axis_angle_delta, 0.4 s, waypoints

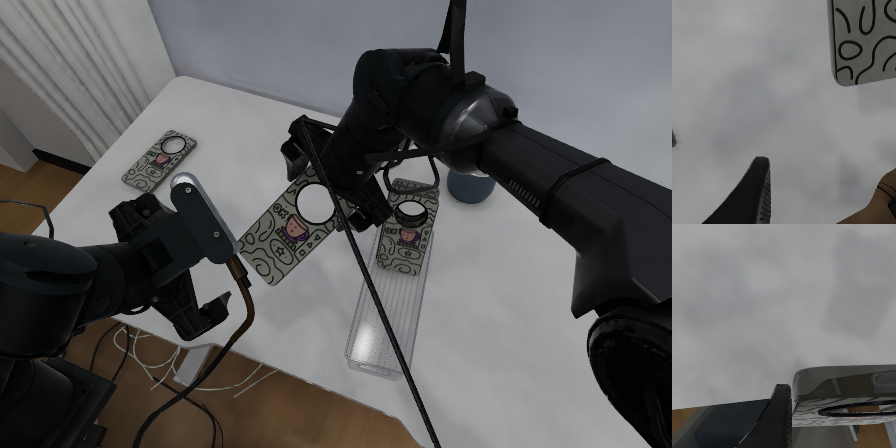R 312 83 285, 5 37 -93, -36 -86 -37, 80. L 182 185 283, 57 4 -82, -51 -77 -39, 97. Camera 19 -41 713, 51 19 -84, 34 -94 0

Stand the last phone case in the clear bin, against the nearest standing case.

right position: 8.2 -8.8 -3.4; rotation: -0.61 -0.64 0.47 35.4; gripper: 6.9
left position: 2.0 0.2 -0.1; rotation: 0.48 0.59 0.65 6.9; gripper: 9.8
